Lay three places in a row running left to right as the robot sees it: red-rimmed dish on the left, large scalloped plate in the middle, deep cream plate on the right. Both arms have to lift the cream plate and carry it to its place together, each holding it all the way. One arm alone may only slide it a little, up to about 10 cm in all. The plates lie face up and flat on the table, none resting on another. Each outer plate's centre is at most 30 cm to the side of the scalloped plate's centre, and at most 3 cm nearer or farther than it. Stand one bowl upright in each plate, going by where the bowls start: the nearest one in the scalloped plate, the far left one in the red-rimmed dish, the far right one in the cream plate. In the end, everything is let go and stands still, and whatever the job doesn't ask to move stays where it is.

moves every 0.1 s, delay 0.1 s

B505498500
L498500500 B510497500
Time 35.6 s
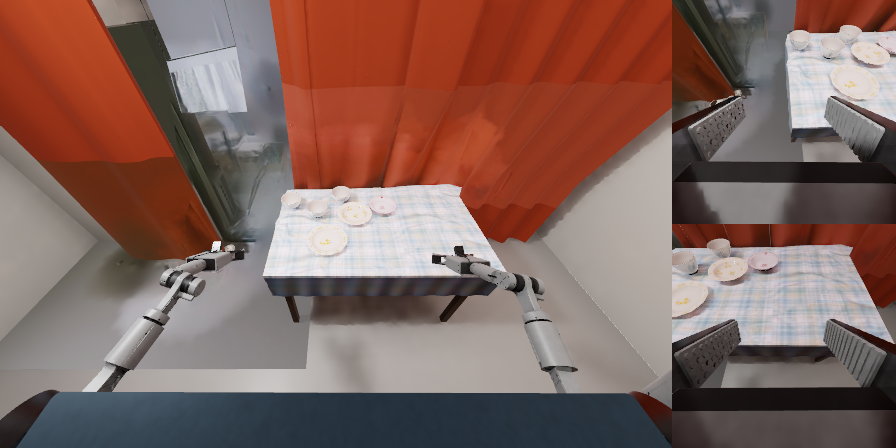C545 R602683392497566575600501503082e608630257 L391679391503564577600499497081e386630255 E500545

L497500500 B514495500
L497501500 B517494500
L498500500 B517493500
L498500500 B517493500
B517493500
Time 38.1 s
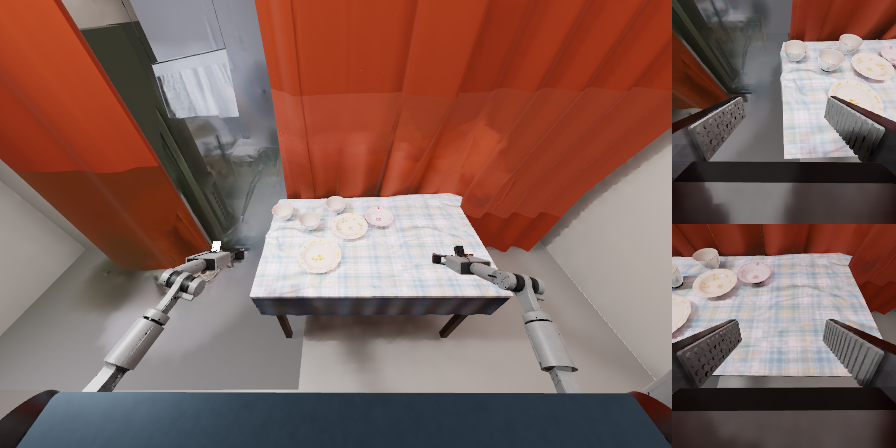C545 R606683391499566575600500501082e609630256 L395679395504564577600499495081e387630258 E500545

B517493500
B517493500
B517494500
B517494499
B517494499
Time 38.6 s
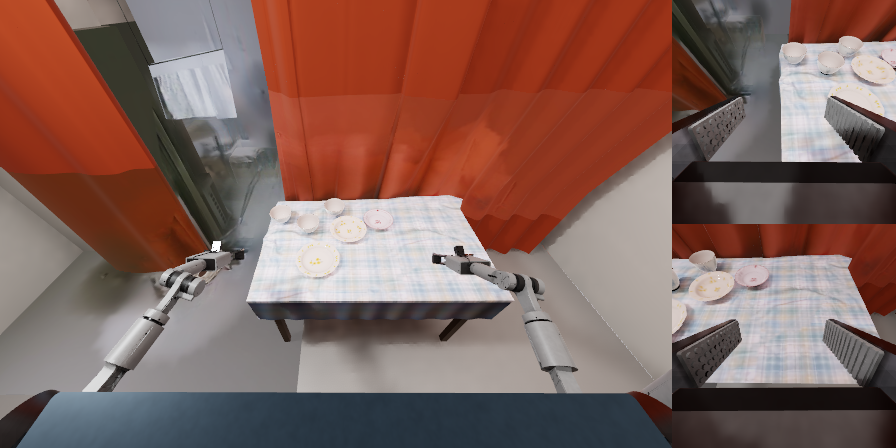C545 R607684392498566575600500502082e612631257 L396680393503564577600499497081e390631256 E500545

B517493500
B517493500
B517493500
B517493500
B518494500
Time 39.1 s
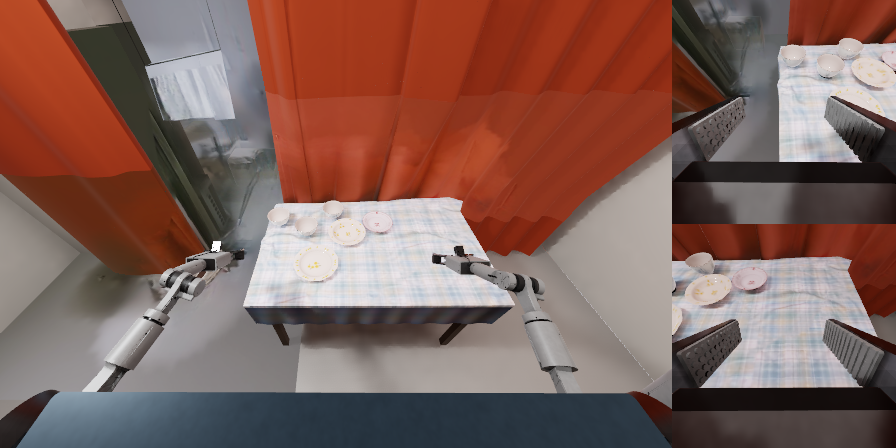C545 R607681392499566575600500502082e611629257 L395678395504564577600499496081e388628258 E500545

B518494500
B518494500
B517493500
B517493500
B517493500
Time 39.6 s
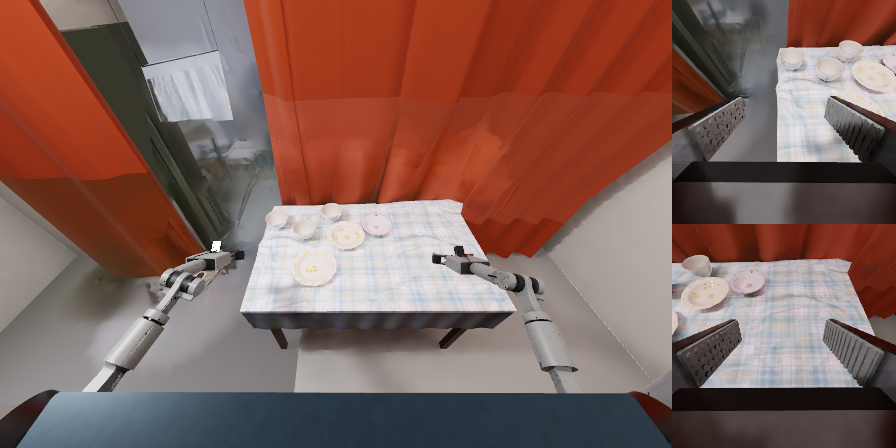C545 R614683392499566575600500501082e617630256 L403679395504564577600499495081e395629258 E500545

B517493500
B517493500
B517494500
B517494500
B517494500
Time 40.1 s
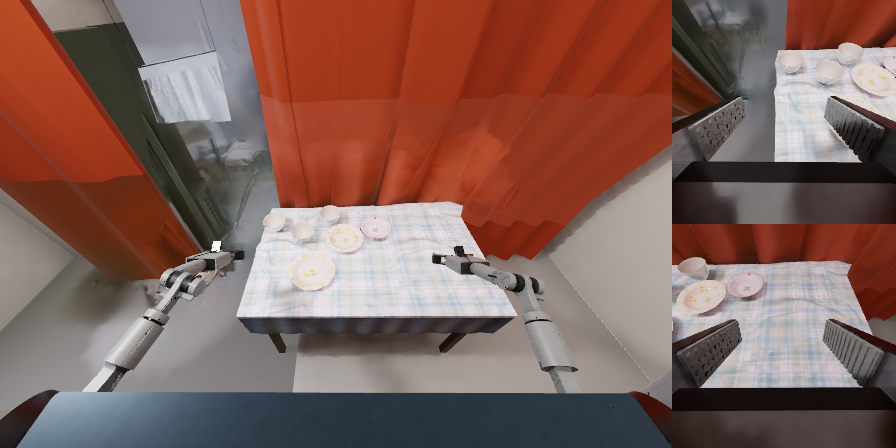C545 R606685389499566575600500500082e609633253 L395681394505564577600499495081e387632257 E500545

B517493500
B517493500
B517493500
B517493500
B517494500
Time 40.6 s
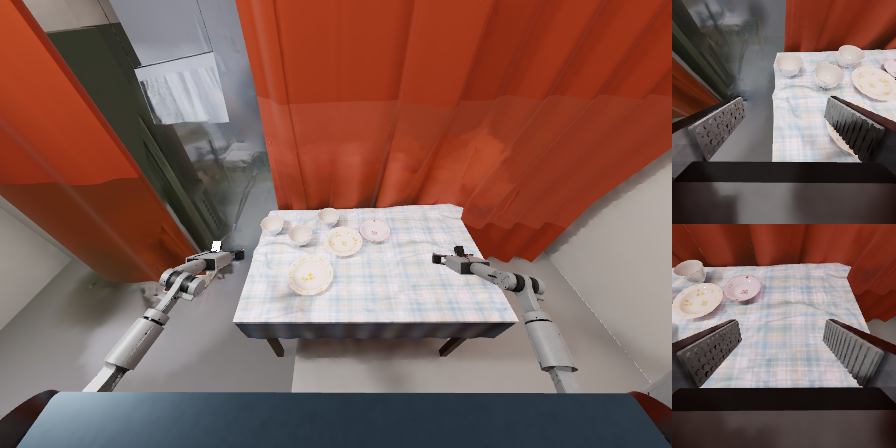C545 R606685390499566575600500501082e610633254 L395682393504564577600499496081e388632256 E500545

B517494500
B517494500
B517493500
B517493500
B518493500
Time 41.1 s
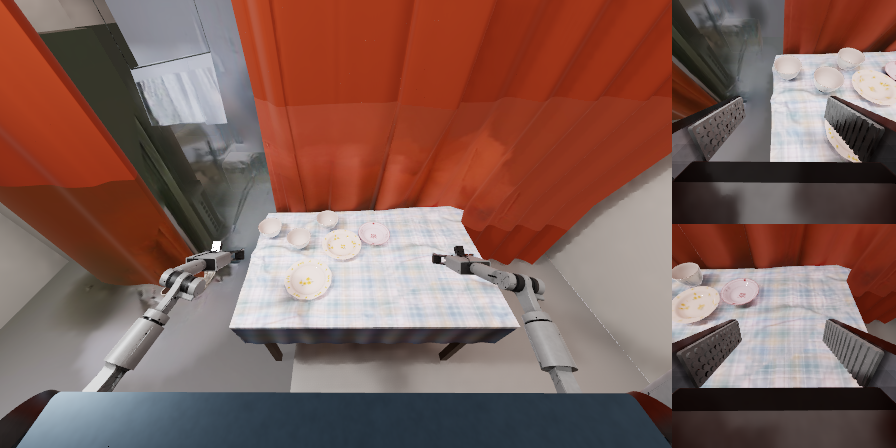C545 R606685387500566575600500499082e608633252 L395681394505564577600499494081e385632258 E500545

B518493500
B518493500
B517493500
B517494500
B517494500
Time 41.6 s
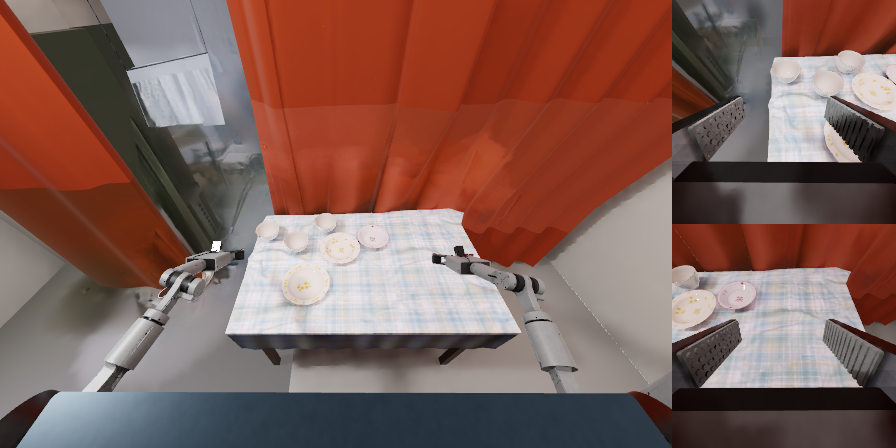C545 R608686388498566575600500502082e612634252 L397682389504564577600499496081e390633253 E500545

B517494500
B517493499
B517493499
B517493500
B517494500
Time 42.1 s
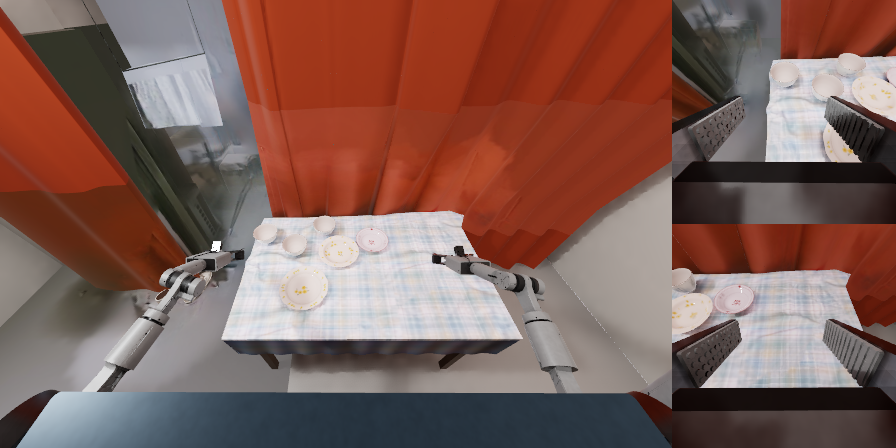C545 R605684389499566575600500501082e609631253 L394680392504564577600499496081e386631255 E500545

B517494500
B517494500
B517493500
B517493500
B517493500
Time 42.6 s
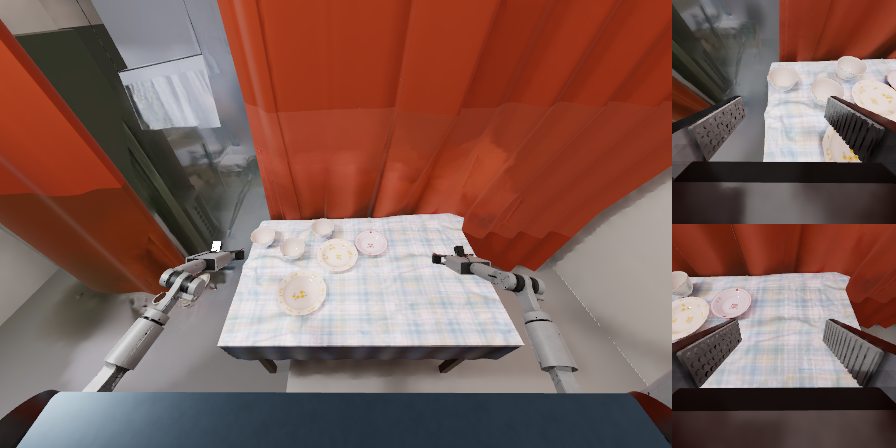C545 R607686390498566575600500502082e611633255 L396682392504564577600499496081e389633256 E500545

B517493500
B517494500
B517494500
B517494500
B517493500
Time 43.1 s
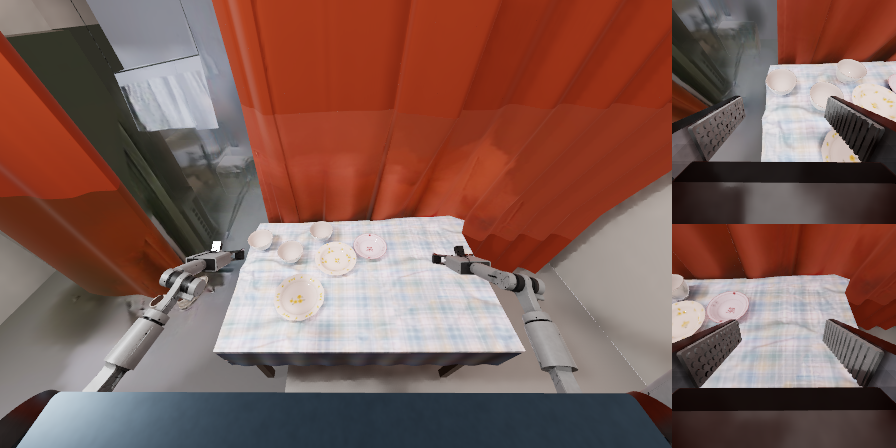C545 R607685390499566575600500500082e610632254 L396681395505564577600499495081e387631258 E500545

B518493500
B518493500
B518493500
B517493500
B517494500
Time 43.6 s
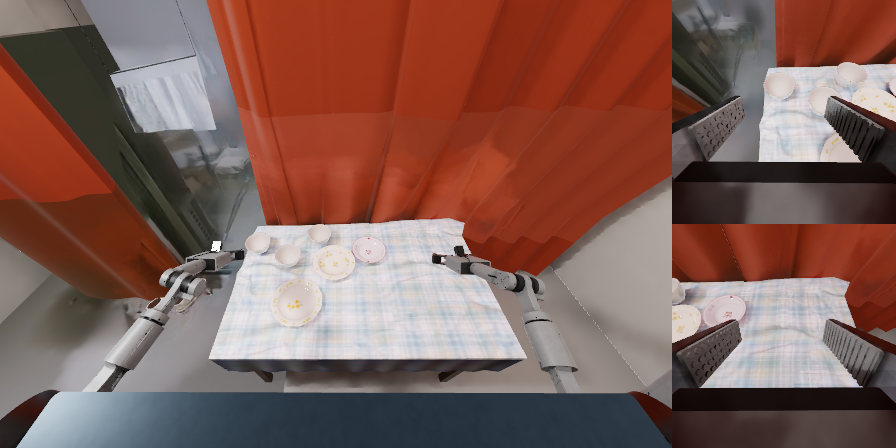C545 R608679392499566575600500501082e612627256 L396675394504564577600499496081e389626258 E500545

B517494500
B517494500
B517493500
B517493500
B517493500
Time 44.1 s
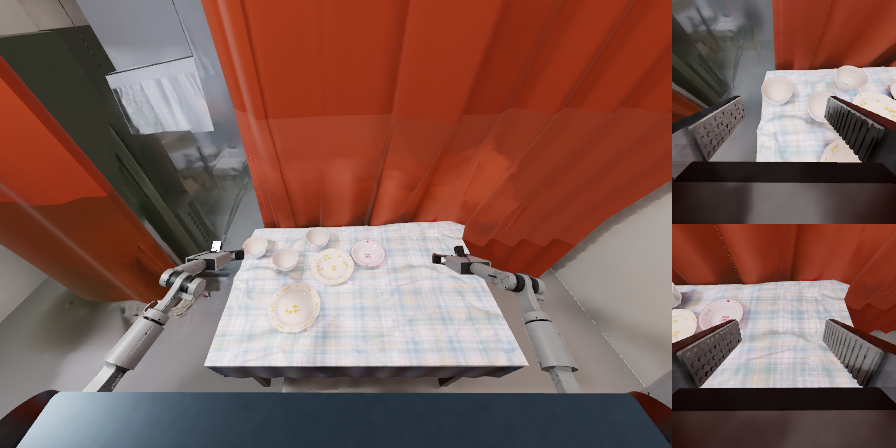C546 R600683392498566575600500502082e606631257 L389680393503564577600499497081e383630256 E500545

B517493500
B517494500
B517494500
B517494500
B517493500
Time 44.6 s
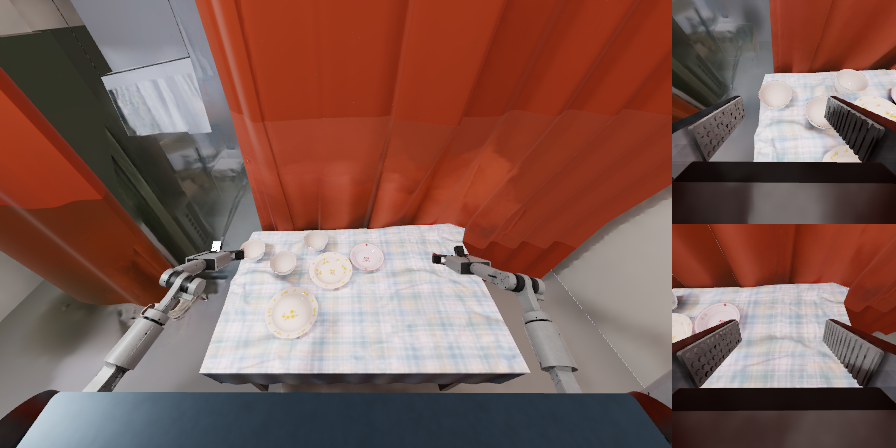C545 R607684390499566575600500501082e612632254 L396681392504564577600499496081e389631255 E500545

B517493500
B517493500
B517493500
B517494500
B518494500
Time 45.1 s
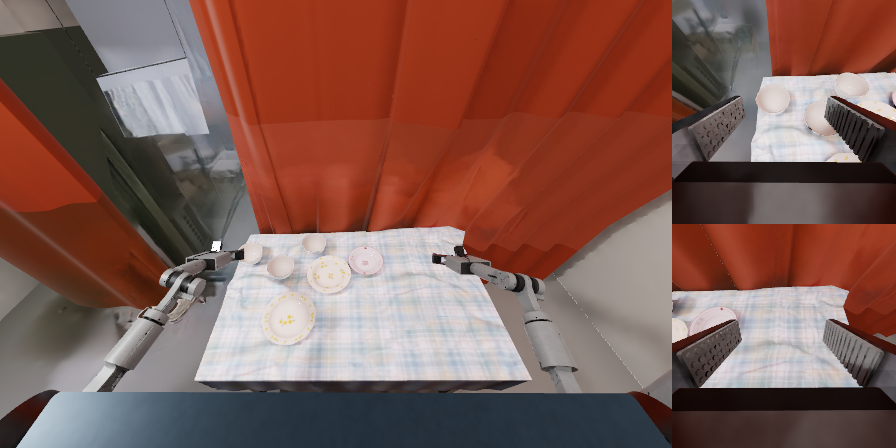C545 R611686389499566575600500501082e614634253 L399683392504564577600499496081e392633255 E500545

B518494500
B518493500
B517493500
B517493500
B517493500
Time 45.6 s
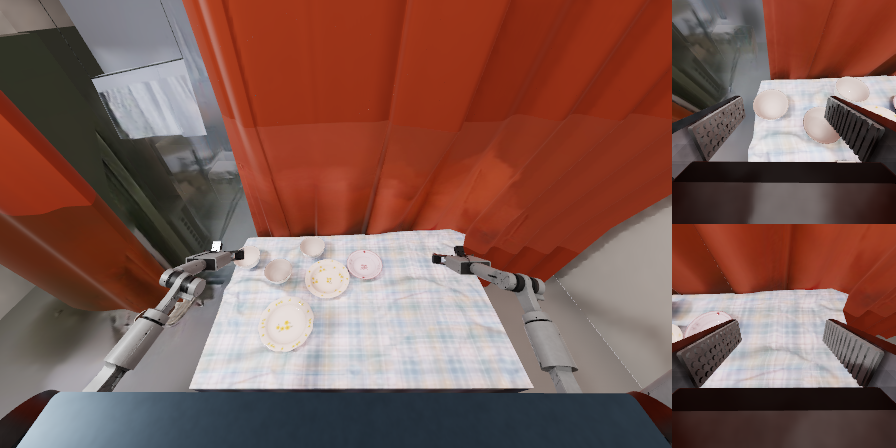C544 R608680394499566575600500501082e612628258 L397676396504564577600499496081e389627260 E500545

B517493500
B517493500
B517494500
B517494500
B517494500
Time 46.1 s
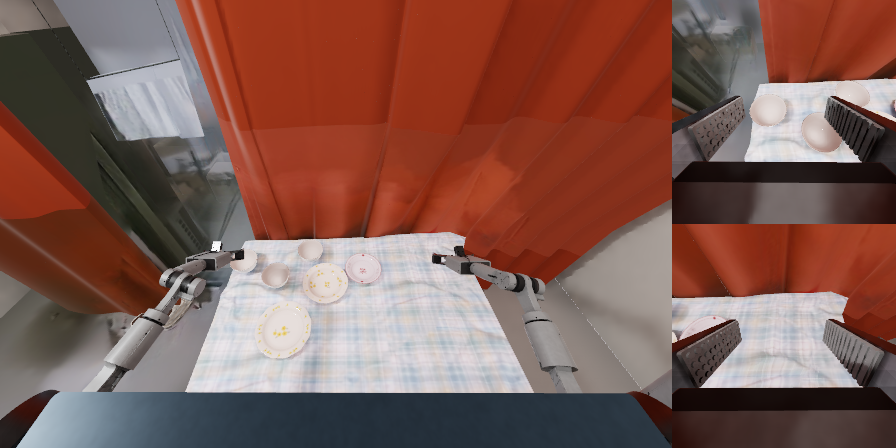C546 R604685389499566575600500501082e607632253 L393681392504564577600499495081e385632256 E500545

B517493500
B517493500
B517493500
B517493500
B517494500
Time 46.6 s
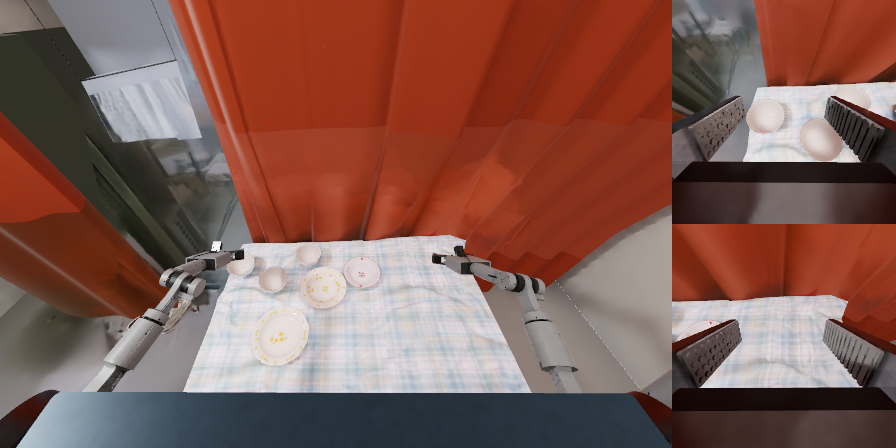C546 R606686387500566575600500500082e609634251 L395683392505564577600499494081e386633256 E500545

B517494500
B513495500
B508497500
hold
hold
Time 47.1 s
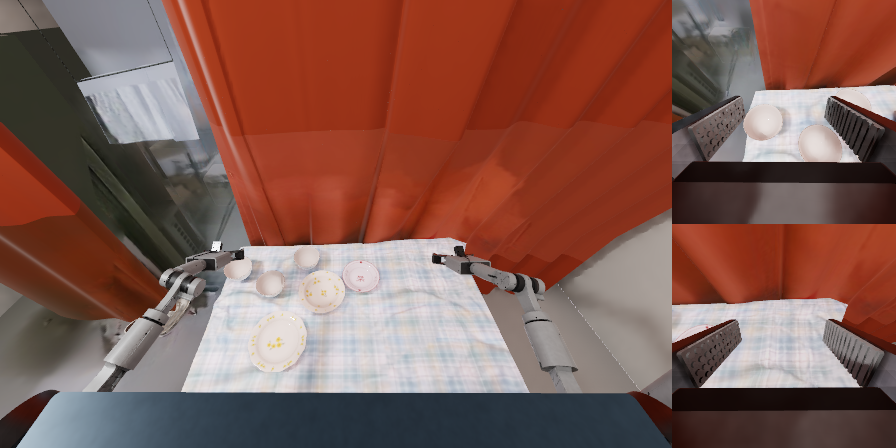C545 R606685389499566575600500501082e611632253 L395681392504564577600499495081e388631255 E500545

hold
hold
R496506508496499507460 L502510498495497497461
R492513516493498515460 L505519496490495494461
R493513519493498516460 L508520496489495493470e493497518
R493511518493498516475 L508519496490495493489e490496518
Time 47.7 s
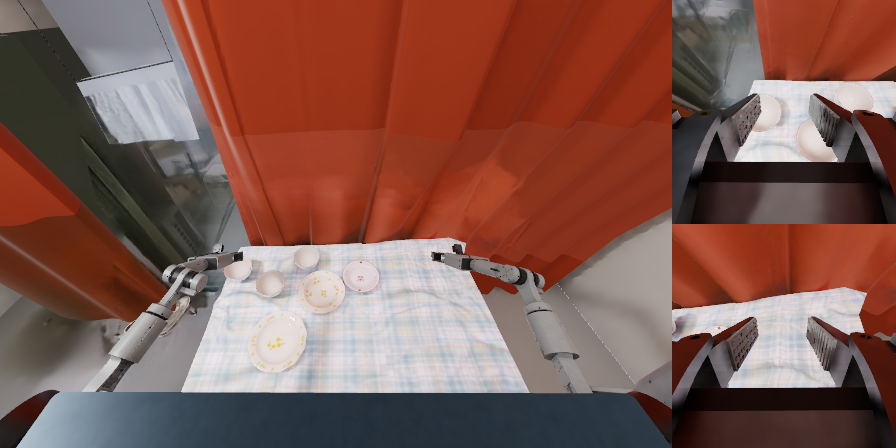C545 R604689392488570570599516502043e616630260 L396687390504571570600493501045e388631259 E500545

R494513516492498516495 L508521494490495493506
R495514515492498516500 L508520494489494493505
R495514516492499516500 L508520495489495493500
R494514516491499517500 L509520495489495493500e492494521
R494514516492498516500 L508520495489494493500e491493521
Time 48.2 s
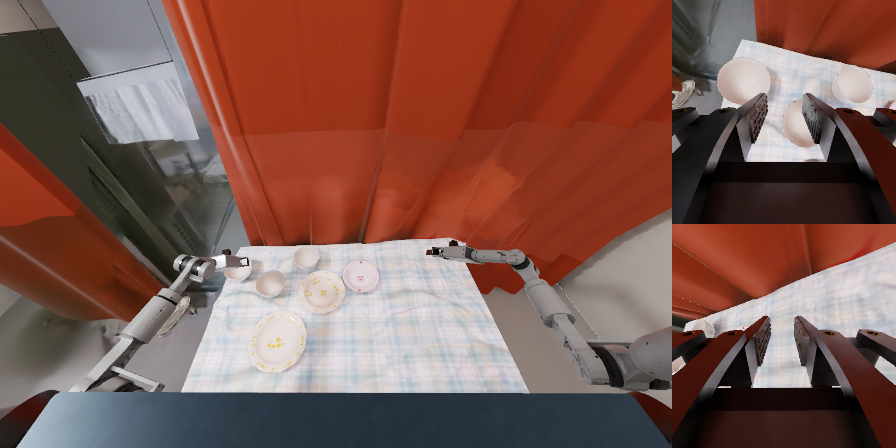C545 R600697400462572558589546501026e623623280 L401699386509584554597481514039e388630269 E500545

R495513517492499516500 L505519496490495494500
R497513515492499515500 L507519495490495493500
R496506510495499509500 L504510498494497496500
R493504510495502509500 L504511498494497496500
R496504509497500508500 L504509498495497497500
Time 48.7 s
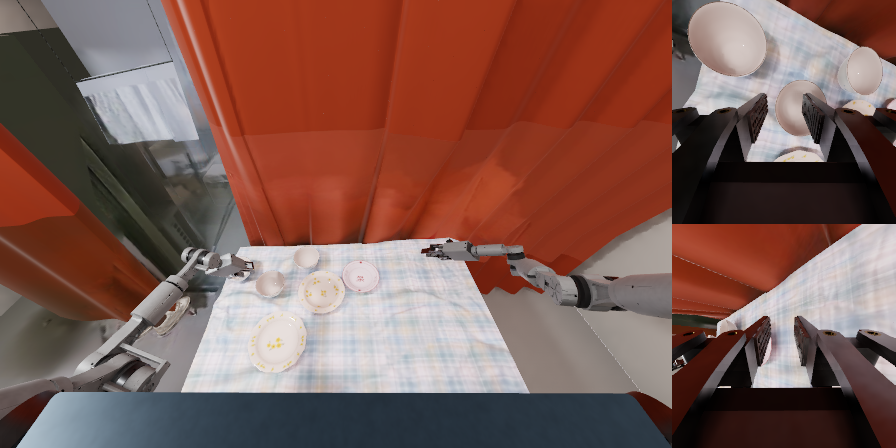C545 R597704406444567548575566496026e621609308 L405708383515591539593474525039e386628278 E500545

R494506508496502508500 L505513499494497496500e491519513
R497506508497501506500 L504511499496498497500e489519510
R499505505499497504500e510511511 L497503502
R502505503499496504500e509511510 L500502501
R498506507497501506500e507515508 L504512498495497496500
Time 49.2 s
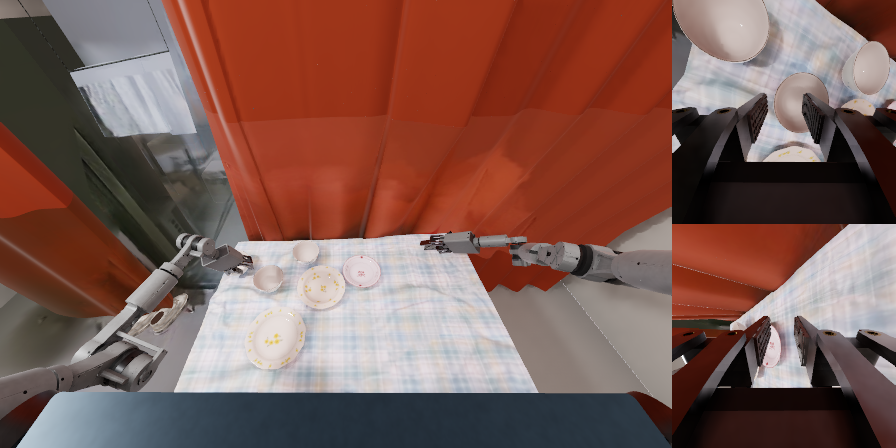C545 R593695412436563544568573494026e622598322 L405701383517593534590472532039e383627283 E500545

R498506508497502506500 L503512498495497496500
R499505506499496505500 L501504501
R498507506498500505500e507516506 L503510498497498498500
R498506505498501505500e507515506 L503510498497498498500
R500503504499498504500 L501503501e493520507
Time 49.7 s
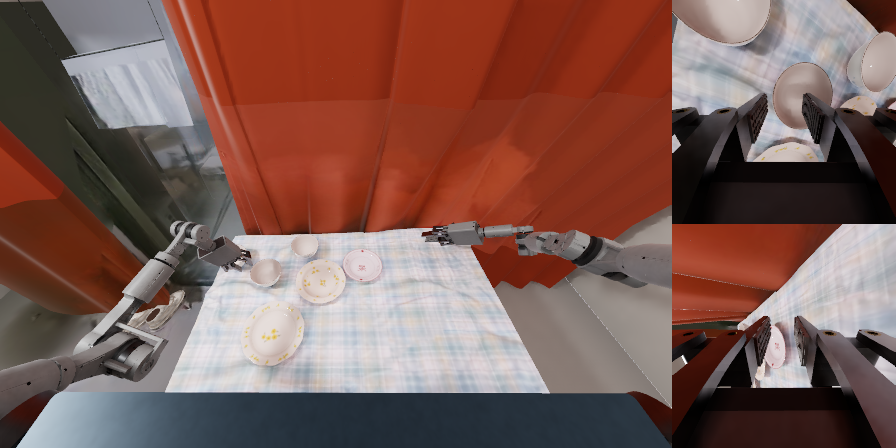C545 R594685412431559543561579490026e625594322 L409693380520594527588471536039e383625286 E500545

R502504503499496503500 L500502501e492520507
R499507505498500504500 L501509500497499498500
R499505506498501505500 L502508500497499498500
R500504503499497504500 L501502501
R499505505499499504500 L502506500498498498500
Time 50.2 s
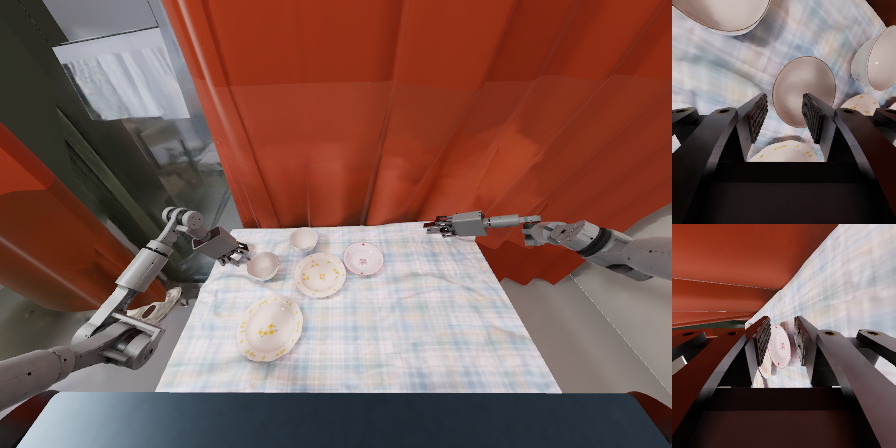C545 R591672410427555541555583488026e624588320 L406681378522595524588470538039e378622289 E500545

R499505506498498505500 L502507500498498498500
R500504503499497503500 L501504501
R499505506498498505500 L502506500498499498500
R498506506498501504500 L503509499496499497500
R499504505499498504500 L501506501
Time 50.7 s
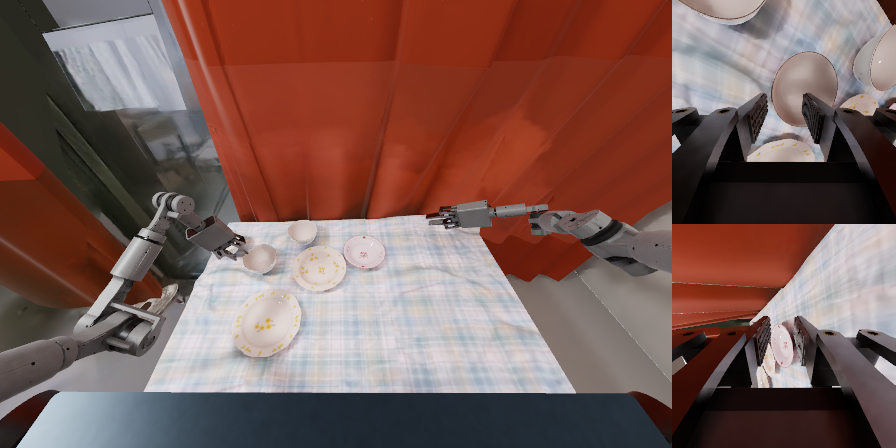C545 R592659411423551538550586487026e628581323 L410668375524595521585469542039e381616291 E500545

R500504504498498504500 L501505500499499499500
R500505505498498505500 L502506500498498499500
R499504504499500504500 L502506500498499499500
R499504504499498503500 L501504501
R500504504499498503500 L501504501499499499500
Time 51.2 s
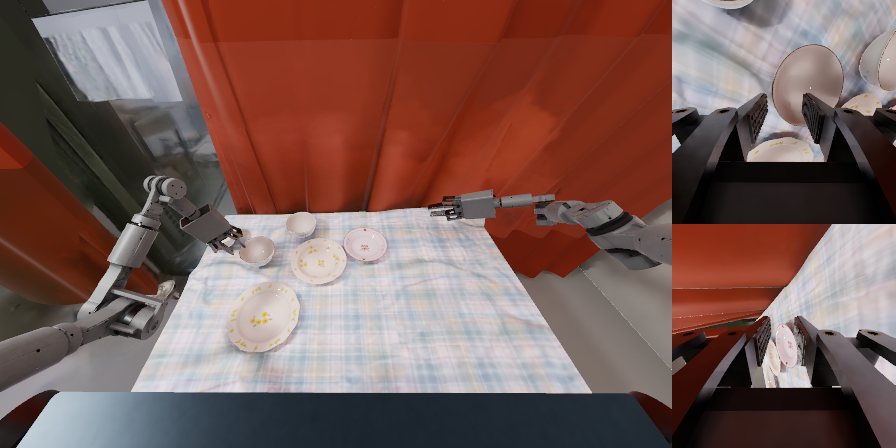C545 R591652414419547536544588485026e628580326 L409662376526595517584469544039e379617299 E500545

R499504505498499504500 L502506500498499498500
R499505504498499504500 L502506500498499498500
R500504503 L501504501
R501503502 L500502501
Re499498499 Le503499496
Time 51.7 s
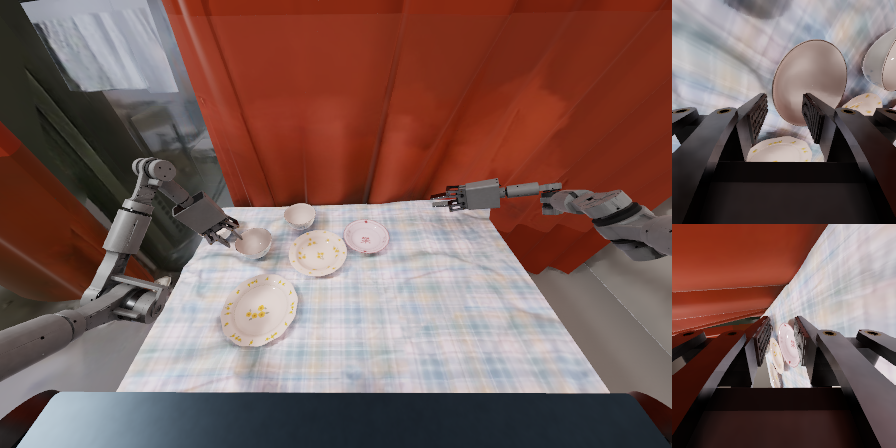C545 R591639419417544534540590483026e630573331 L410649378527595515583469547039e380610306 E500545

Re499495499 Le503496495
Re496496498 Le503494493
Re496495498 Le503492493
Re496494498 Le503491494
Re496494498 Le502491494
Re496494498 Le503492493
Re496495498 Le503492493
Re496495498 Le503492493
Re496496498 Le503492493
L497505500e499503496
L492514498e495506491
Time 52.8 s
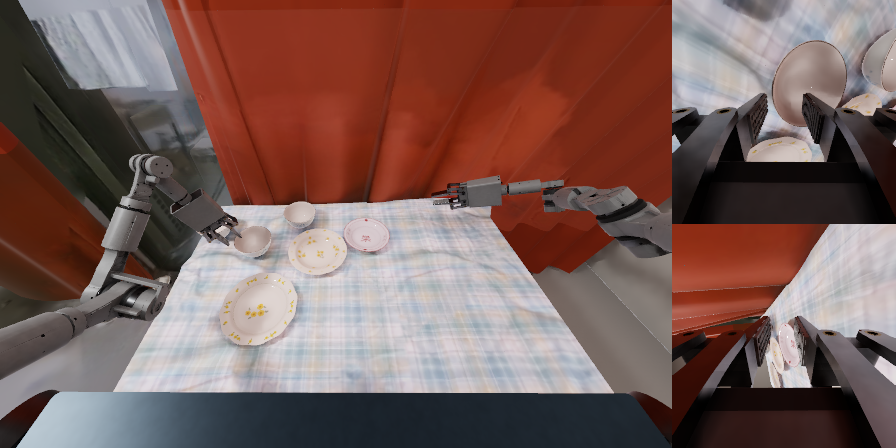C545 R590637416416543534540590483026e630572328 L409648376528595515583469547039e379610304 E500545

L490517497e494507490
L494510497e497504494
L499502499
hold
hold
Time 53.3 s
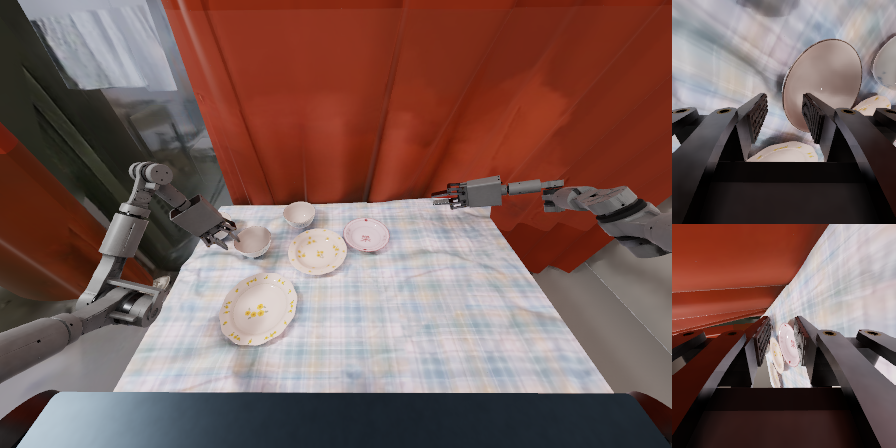C545 R590637416416543534540590483026e630572328 L407652375528595515583469547039e378612301 E500545

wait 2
L503511502e503504496
L508530505e509509492
L508534504e510510491
L505518500e506506495
L501504498
hold
